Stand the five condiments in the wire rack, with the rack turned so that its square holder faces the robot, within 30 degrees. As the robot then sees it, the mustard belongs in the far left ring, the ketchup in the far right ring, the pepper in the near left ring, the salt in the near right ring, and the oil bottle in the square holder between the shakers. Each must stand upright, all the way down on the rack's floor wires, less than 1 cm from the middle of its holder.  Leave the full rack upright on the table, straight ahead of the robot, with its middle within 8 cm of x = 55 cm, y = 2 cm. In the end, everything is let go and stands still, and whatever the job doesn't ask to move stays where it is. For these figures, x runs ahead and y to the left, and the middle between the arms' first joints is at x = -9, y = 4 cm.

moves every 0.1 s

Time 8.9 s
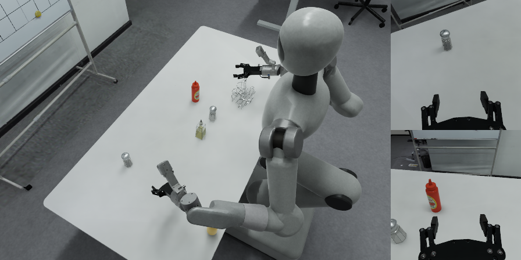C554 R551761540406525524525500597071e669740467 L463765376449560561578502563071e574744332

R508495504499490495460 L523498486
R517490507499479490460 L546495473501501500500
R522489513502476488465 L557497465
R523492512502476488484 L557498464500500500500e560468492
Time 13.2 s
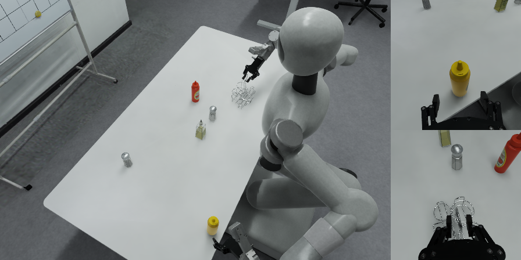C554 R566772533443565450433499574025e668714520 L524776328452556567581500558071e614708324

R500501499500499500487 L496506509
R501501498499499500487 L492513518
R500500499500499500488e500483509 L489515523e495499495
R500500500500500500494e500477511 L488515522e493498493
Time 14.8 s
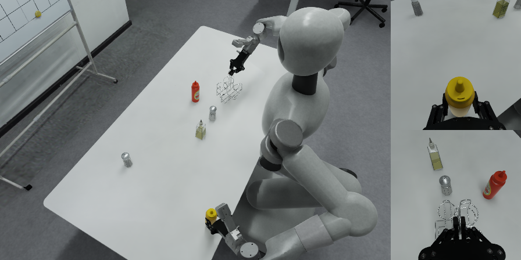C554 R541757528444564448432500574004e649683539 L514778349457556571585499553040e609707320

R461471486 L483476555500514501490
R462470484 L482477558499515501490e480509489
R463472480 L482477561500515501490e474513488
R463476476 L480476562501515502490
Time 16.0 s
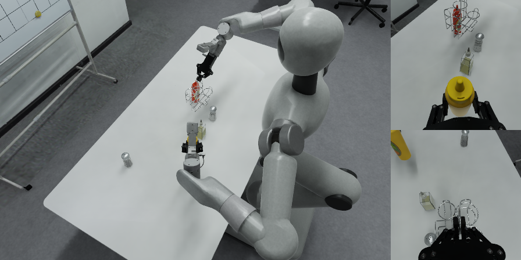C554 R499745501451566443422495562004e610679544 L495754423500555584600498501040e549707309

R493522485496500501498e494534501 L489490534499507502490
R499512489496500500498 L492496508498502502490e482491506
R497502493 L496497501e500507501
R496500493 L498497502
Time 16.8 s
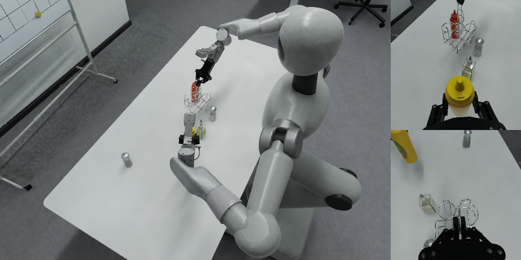C554 R498750499451564441422497562004e609686544 L493753428503556583600500497040e537700311

R499500498
hold
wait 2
R510485503499506498498 L495498506
R521470507499512497498 L491497512
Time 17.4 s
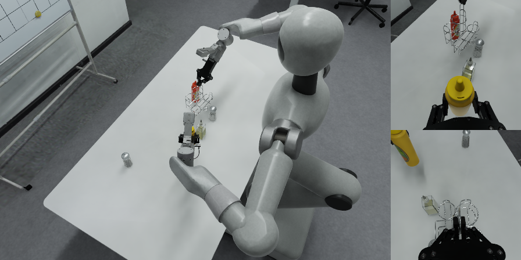C554 R501747499449565443426500567004e613685545 L492753430503556583600499497040e535702313

R529466515500513499498 L487495514
R532472520500512501498e551485498 L487492517
R528481520500510501498e543487496 L487492517
R523486518501508501498 L487493517
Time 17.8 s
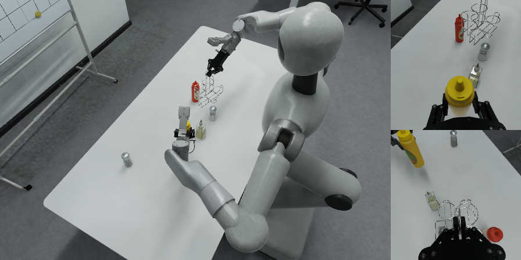C554 R512737505441564452437500578004e630681544 L487751436503556583600499497040e531711318

R513492510500505500498 L487494516
R505498505 L488494516
R502501501 L493496510
R502501501 L498498503
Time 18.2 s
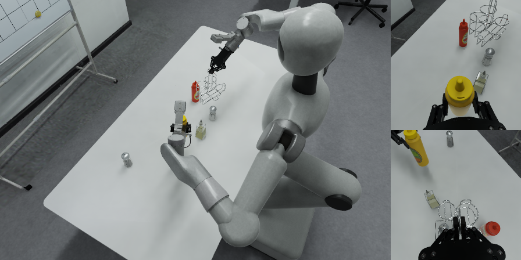C554 R514735507439564453439500579004e635681544 L484749441502556583600500497040e528717322

L499500500
hold
hold
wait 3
R501500501e501500500
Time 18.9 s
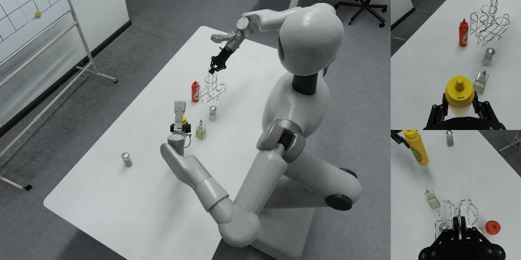C554 R515736507439564453439500579004e635681543 L483749441502556583600500497040e528717323

R502500507502501500498e503499499
R505499515504502500498e508498498
R508497523504503499498e512498497
R511496529505505499498e516498496
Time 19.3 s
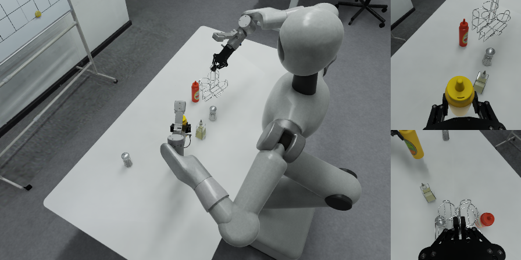C554 R518736514439568459442497581004e639681543 L483749441502556583600500497040e528717323

R513495535506507499498e519500495
R516492537505507500498e522502493
R518492538504507500498e523505492
R518492539504508500498e523509492
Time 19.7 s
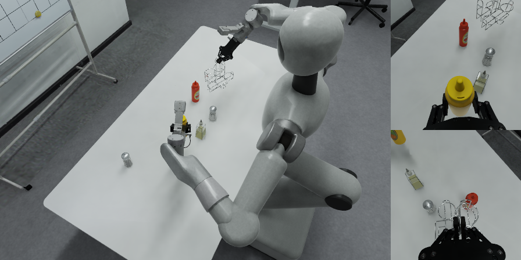C554 R525735529438572470450493586004e647682540 L483749441502556583600500497040e528717323

R518493536503509501498e522514491
R519496531501509501498e521518491
R518499525499507500498e517522492
R514501518498506500498e512527493
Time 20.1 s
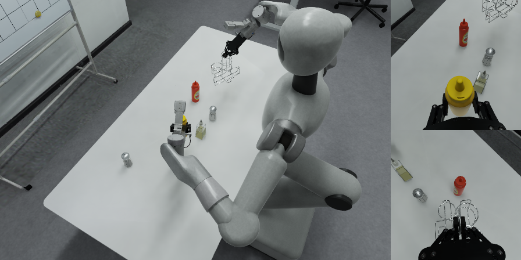C554 R534737540437574477459493591004e654689537 L483749441502556583600500497040e528717323

R505494514498505503498e507533494
R497490507497504505498e501536495
R492493499495502505498e495535496
R488495491495500505498e490533498
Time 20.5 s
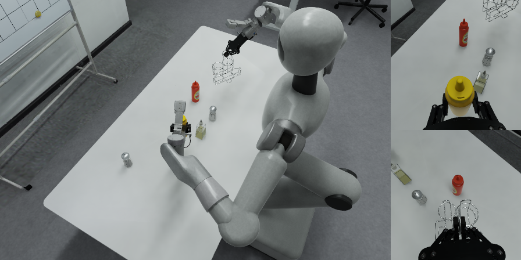C554 R534737541434571476463497593004e654702535 L483749441502556583600500497040e528717323

R483495486496498504498e484531499
R480494480496496503498e478529501
R476489477496495504498e475525502
R474487476497494504498e473521503
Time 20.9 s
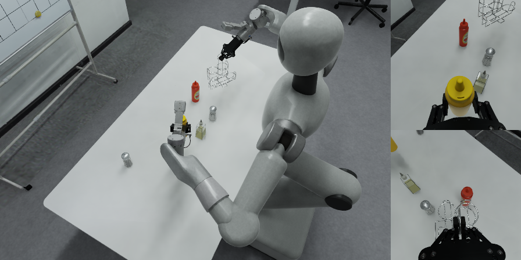C554 R527737533433567468458501591004e646713535 L483749441502556583600500497040e528717323

R475487475498494504498e471517503
R476486475499494503498e472513503
R479487475500493502498e473509503
R481486478501494503498e476506503
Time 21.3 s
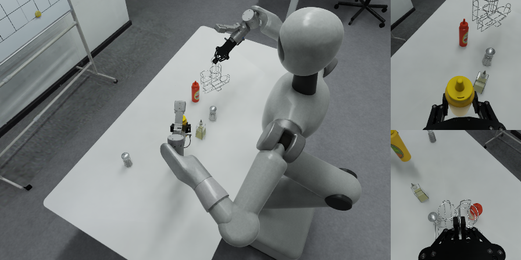C554 R518733522435565461450501586004e636718536 L483749441502556583600500497040e528717323

R485488483501496502498e481504502
R490492487501496501498e486502502
R494494492e491501501
R497497498e497501500
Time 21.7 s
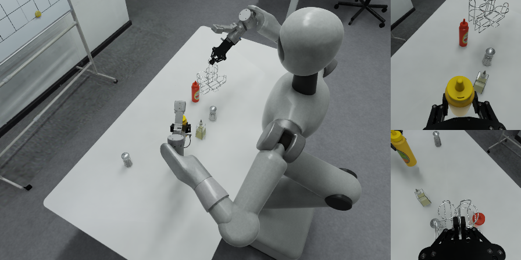C554 R515730518436565459446499584004e630719537 L483749441502556583600500497040e528717323

hold
hold
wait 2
R489510487500494500498 L495498522500507500490
R478520474500488500498 L491496544500513500490
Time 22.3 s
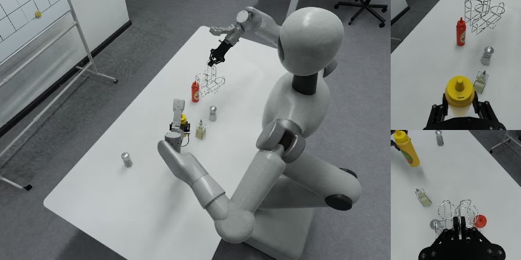C554 R512733515438565456441499581004e626720537 L483750446508557582600499490040e523720329

R472523467499484501498 L486482554502514500490
R471522468499483501498e463497502 L483474550501513501490
R472524471499482500498e462493502 L482472545501511501490
R473525477501482501498 L483473542501510501490
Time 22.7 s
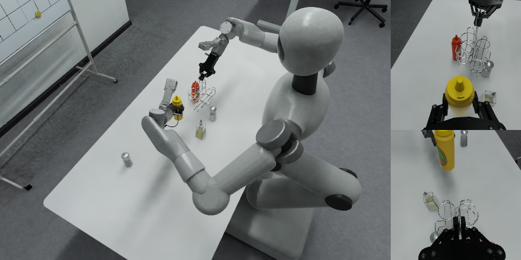C554 R501745502452565441423500563004e612720536 L477742465523557579596499472040e508722352

R474529479500484501498 L488486538501510501490
R475533480499485500498 L492497535501509501490
R477537483500487500498e461494491 L498515531500508500490e488488535
R477537484500489500498e463491490 L502525530500508500490e491490532
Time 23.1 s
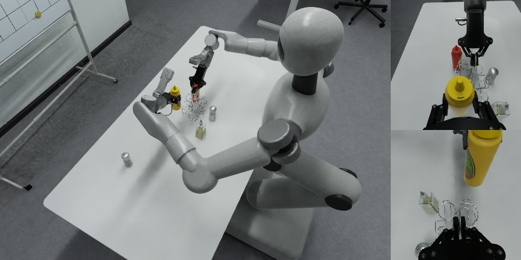C554 R492760494465565432411500546004e596721532 L475744479533556576592500460040e502718369

R482533492501492500498 L505534522499507500490
R486528492500493500498 L508535519500506499490
R492519494499496500498 L506529512500504499490
R496512496 L506522508
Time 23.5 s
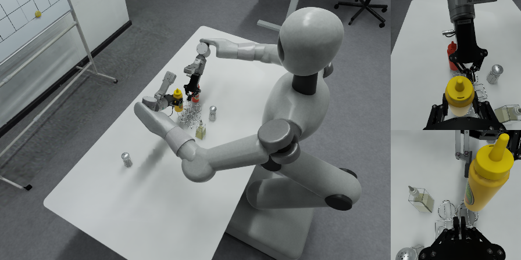C554 R487770492471565430408500538004e586720528 L477756486539556573588500453040e502718378

R499507499e498491504 L503511503e498495502
R500506499e499489506 L502505501e496492499
R500503505 L498502498
R499499503
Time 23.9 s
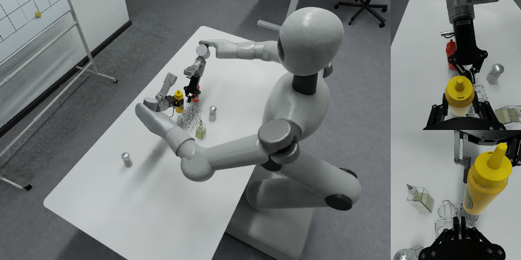C554 R487772492471565430408500538004e586718529 L478758487540556573588499453040e501717378

hold
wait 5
L506502502
L512505504
L512513503
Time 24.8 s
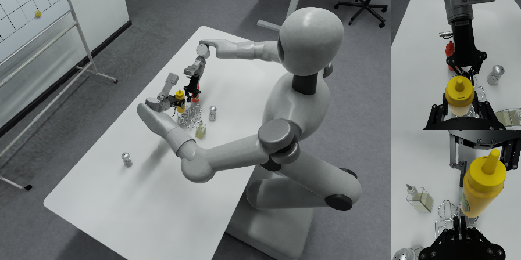C554 R487772492471565429408500538004e586718529 L480759488539556573588500453040e501718377

L507518500
L504521499
L503522499e500501501
L503523499e500500502
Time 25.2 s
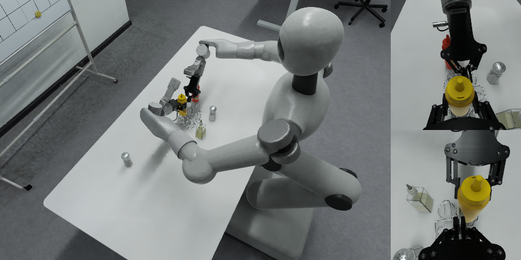C554 R487772492471565429408500538004e586718529 L481767487539555573588500453040e503720378

L501523498
L501525499
L502529499
L502530499
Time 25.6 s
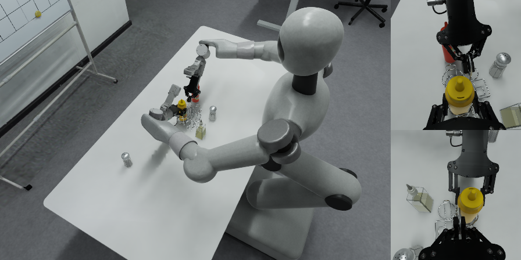C554 R487772492471565429408500538004e586718529 L481777487539556573588500453040e504722380

L502529500
L501522501
L501517501
L501509500
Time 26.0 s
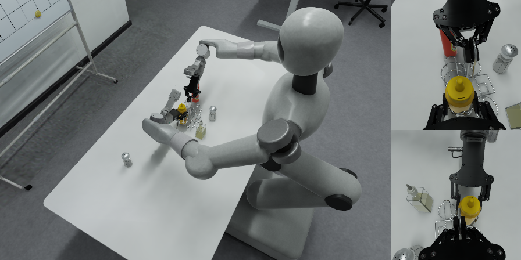C554 R487772492471565429408500538004e586718529 L481784487539556573588500453040e505724384

L502504499
L502502500
L502502500
L502502500
L502502500
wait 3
L500501499500500500519
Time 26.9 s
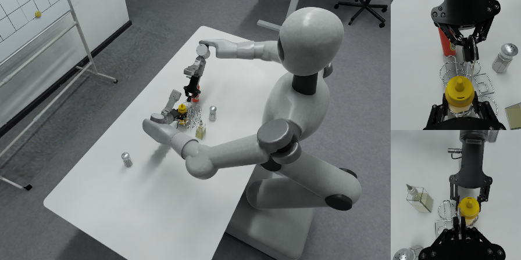C554 R487772492471565429408500538003e586718529 L481785487539556573588500453042e505724384

L500501499500500500519
L498498497500500500513
L496496495
Re500491505 L491489485
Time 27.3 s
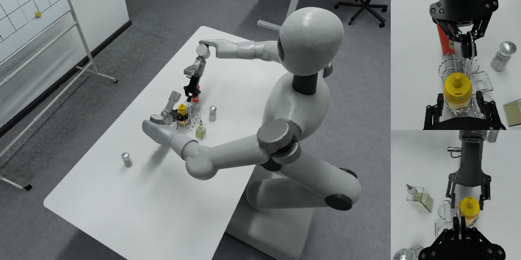C554 R487772492471564429408500538003e586718529 L481785485540556573588499452057e505724382

Re499489506 L486481476
R501501503 L493482468501500500513
L505485464502501500513
L524495457502501499508e506497442
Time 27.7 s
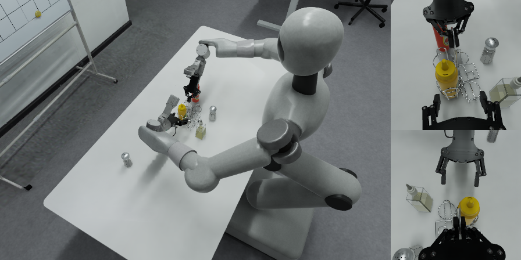C554 R487772492471565430408500538003e586715530 L481778472540554574588500452068e505723368

L536500453503501498500e513498437
R497492501500503500498e501487507 L541505453502502498500
R492483502500506500498e503484509 L539503458502502498500
R482484509502513500498 L527501472
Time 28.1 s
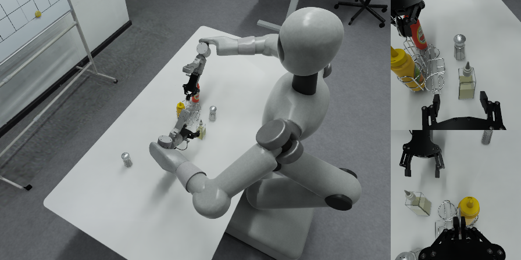C554 R484768493465565432411500545003e587712532 L496780455543552574586499450069e510721347

R473489510501521500498 L515501483501501499500
R469495510500524500498 L506498494
R468501509499525500498 L501498498
R474508506499520500498 L500498501
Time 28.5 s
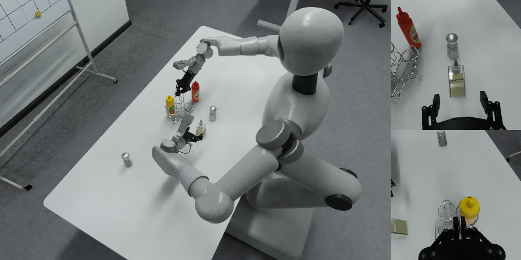C554 R471767499444565449432499573003e589714532 L499780452544551574586499449069e512721343

R481513502499514500498
R490513500499508500498
R497511498499503499498 L499498500
R500508500
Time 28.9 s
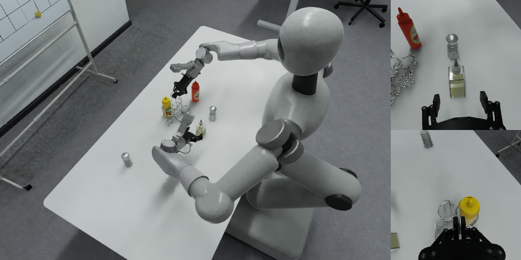C554 R467771499439565455440499580003e588717530 L499780452544551574586499449069e512721343

R500506499
R500504499
R500502499
hold
hold
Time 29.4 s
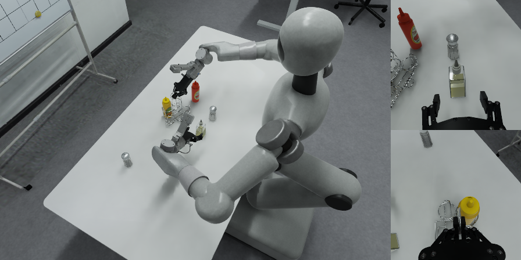C554 R467772499439565455440500580003e588718530 L498780452544551574586499449069e512721343

R500501500500500500514
R500501500500500500513
R503498502500500500510
R505496504
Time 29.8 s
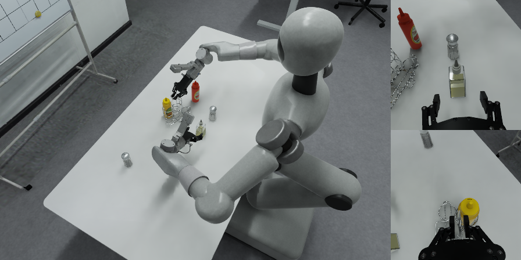C554 R467771499439565454440499580015e589717531 L498780452544550574586499449069e512721343

R513488510
R520480516
R526480527501501500540
R529484533501501499540
